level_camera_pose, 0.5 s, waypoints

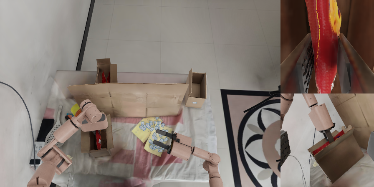R 92 1144 383, -94 -11 34, 25 49 84, 82. L -254 1260 445, 1 100 -8, 99 0 15, 20. Camera 1398, 0 87 49, 100 0 0
R523786346406489534525549584082 L437815361501600492599500515020

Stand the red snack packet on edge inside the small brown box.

L436822361501600492599500515018
